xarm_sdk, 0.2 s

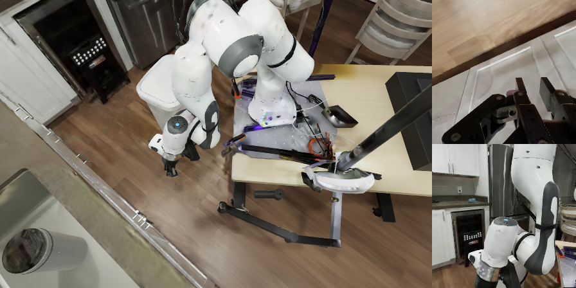R 417 304 -222, 24 15 -96, -47 88 1, 23. Camera 179 653 773, 3 -45 -89, -100 -7 0
arm.set_servo_cartesian([417.1, 304.0, -222.1, 179.1, 16.4, -152.3])
arm.set_gripper_position(223)

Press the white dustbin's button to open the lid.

arm.set_servo_cartesian([416.5, 261.7, -209.1, 177.6, 16.8, -161.3])
arm.set_gripper_position(221)
